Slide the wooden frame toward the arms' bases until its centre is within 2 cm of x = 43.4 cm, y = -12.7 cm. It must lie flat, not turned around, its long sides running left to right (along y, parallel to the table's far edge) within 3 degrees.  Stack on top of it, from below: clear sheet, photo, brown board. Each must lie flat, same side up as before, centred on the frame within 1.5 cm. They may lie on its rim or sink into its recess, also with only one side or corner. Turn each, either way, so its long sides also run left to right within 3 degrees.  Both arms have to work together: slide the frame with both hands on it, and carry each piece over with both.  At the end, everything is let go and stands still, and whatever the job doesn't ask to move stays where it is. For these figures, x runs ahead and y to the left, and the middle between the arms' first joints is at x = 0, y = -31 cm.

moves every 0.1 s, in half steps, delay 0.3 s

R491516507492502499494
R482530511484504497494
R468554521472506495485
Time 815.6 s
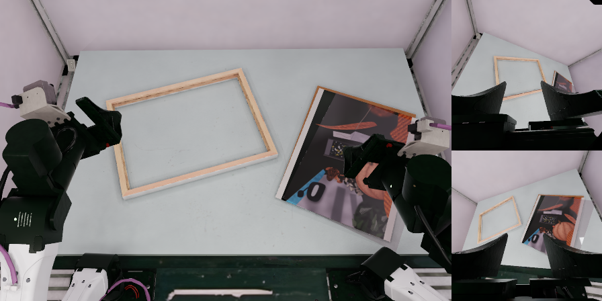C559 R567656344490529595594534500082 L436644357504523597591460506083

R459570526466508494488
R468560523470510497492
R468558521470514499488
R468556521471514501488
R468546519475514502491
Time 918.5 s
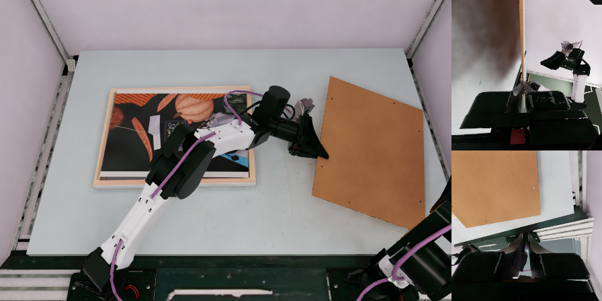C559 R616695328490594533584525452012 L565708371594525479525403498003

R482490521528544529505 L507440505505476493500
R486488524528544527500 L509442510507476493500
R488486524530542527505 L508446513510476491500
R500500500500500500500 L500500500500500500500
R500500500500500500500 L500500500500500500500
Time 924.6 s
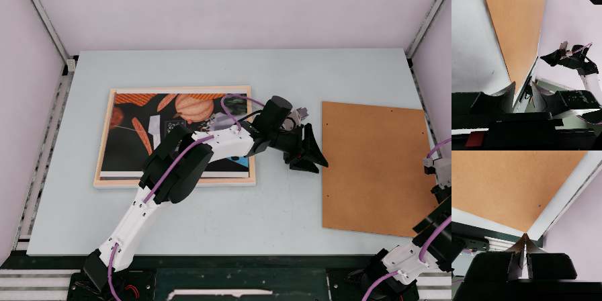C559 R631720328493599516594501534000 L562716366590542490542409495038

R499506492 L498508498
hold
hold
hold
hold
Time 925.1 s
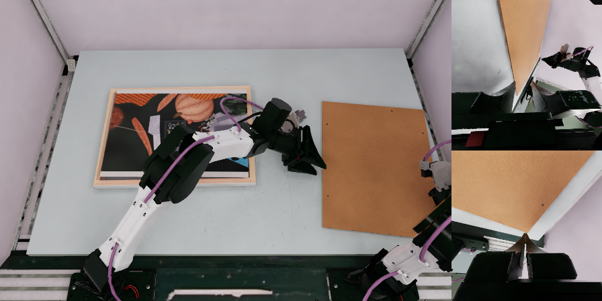C559 R631721326494599512594501535000 L561719366589545491545411496038

hold
hold
L502496498
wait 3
R496516501 L503508496
R495528503 L503516496
R495528503 L503518496
R499526506 L503520496
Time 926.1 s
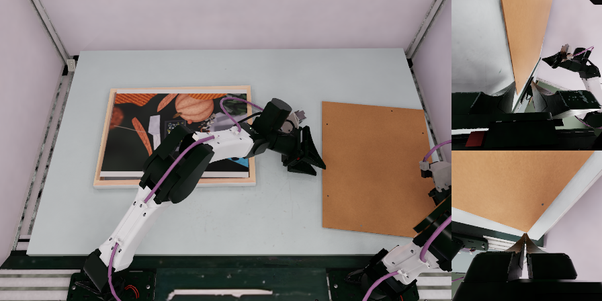C559 R631722326494599512594501535000 L561719366589546490545411497038

R502520511 L504518499
R503520509 L504514499
R501520508502504498500 L504514501503502496500
R501516508 L504510501
R499522506 L504510501
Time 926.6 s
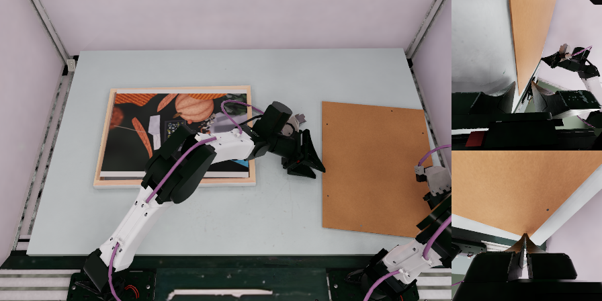C559 R630727325494599511593502535000 L561722365588546490546411497038

R497528506 L504508501
R497530508 L504510501
R497528508 L504510501
R497526506 L502510500
R497526506 L502510500
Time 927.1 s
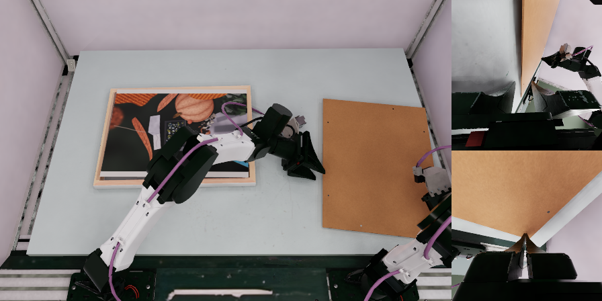C559 R630728325495599510594501535000 L562724365588546489546411497038

R497526508504504503500 L500510500
R497526508 L500510500
R497526508504504503500 L500510500
R497526508504504503500 L500510500
R497526506 L498510500
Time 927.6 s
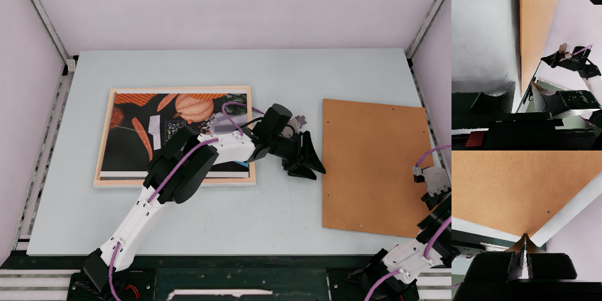C559 R630728325495599510594501535000 L562724365589545489545411496038

R497526508 L498510500
R497526508504504503500 L498510500
R497526508 L498510500
R497526508504504503500 L498510500
R497526506504504503500 L498510500
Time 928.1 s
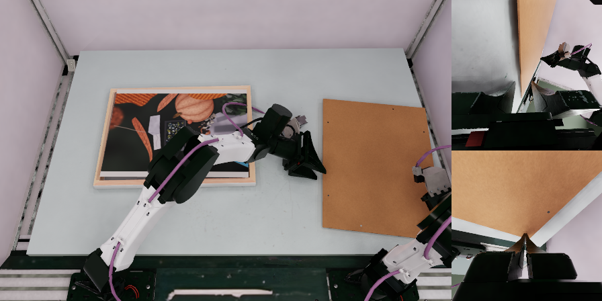C559 R630728325495599510594501535000 L562724365589544489543410495038

R497526508 L505510495
R497526508 L513508492
R497526508 L522508487
R497526508 L527508486
R497526506 L527508484
R497526508 L525508484495498505500
R497526508 L520508487495498505500
R497526508 L518508487495498505500
R497526506 L518508487495498505500
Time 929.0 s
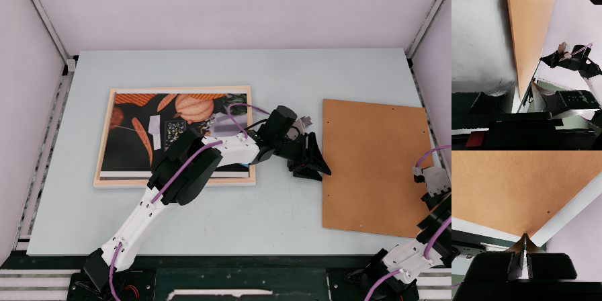C559 R630728325495599510594501535000 L566724364590543489542410494038

R497526508 L516508486495498505500
R497526508 L514508488495498505500
R497526508 L512508488497498506500
R497526508 L512508488497498506500
R497526508 L512508488497498506500
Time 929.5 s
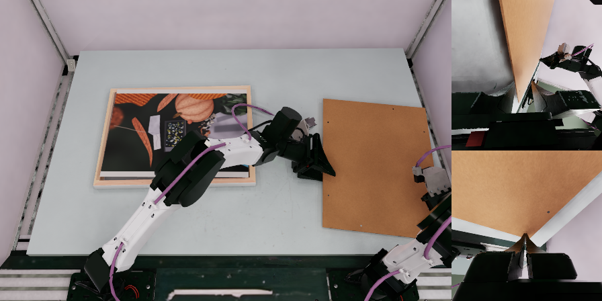C559 R630728325495599510594501535000 L568724364590543489543410495038

R497526506 L512508488497498506500
R497526506 L512508488497498506500
R497526508 L512508488
R497526508 L512508488
R497526506 L512508488
R497526506 L512508488
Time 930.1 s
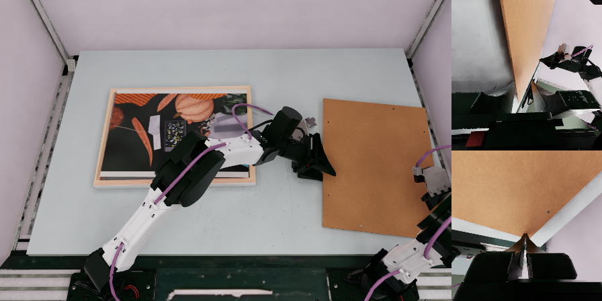C559 R630728325495599510594501535000 L569724364589543489543410495038

R497526508 L512508488
R497526508 L512508488
R497526508 L512508488
R497518506 L510496487497500495500
R497510506 L508482487496500487500
R497508508 L508470487493500479500
R497504508 L506458487495500471500
R497504506 L508440487493500468500
R497504506 L510424487494500465500
R497504508 L514408488494504463495
